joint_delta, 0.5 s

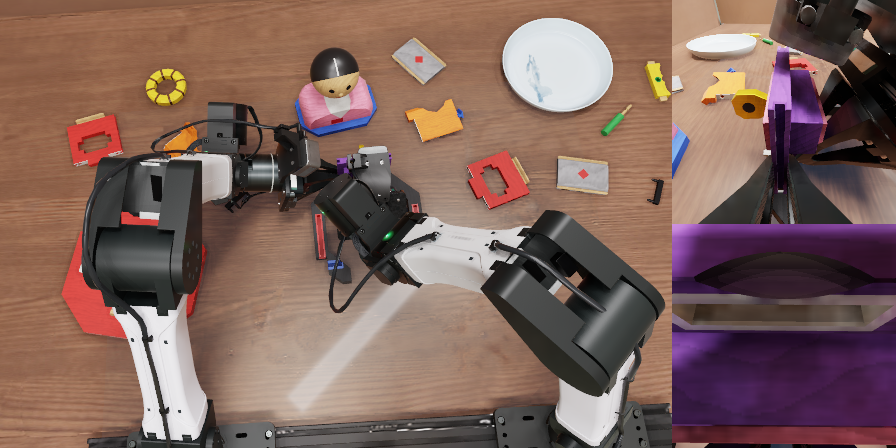R joints 45 114 57 0 27 35, 366 2 16, 69 2 -72, 4 -100 1, 13. L joints -7 128 67 -3 71 63, 390 44 45, 3 -96 -26, -100 -3 0, 9. Camera 30 52 850, 33 0 -94, -6 -100 -2

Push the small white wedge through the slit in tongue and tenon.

R500500499501501500515 L500500494508503495491
